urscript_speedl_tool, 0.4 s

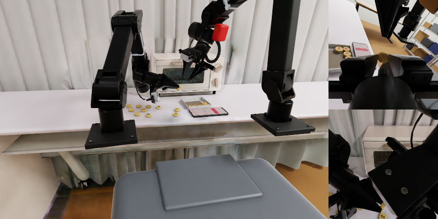R 94 190 769, -44 89 -7, 70 29 -65, 30. L 54 230 768, 92 18 -36, -25 -44 -86, 24. Camera 352, 0 40 92, 100 0 0

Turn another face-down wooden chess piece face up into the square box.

speedl(in_tool([0.011, -0.006, -0.001, 0.89, -0.73, 1.23]), a=5) # right
rq_move(133) # right
speedl(in_tool([0.042, 0.005, -0.049, 0.18, 0.14, -1.29]), a=5) # left
rq_move(212) # left
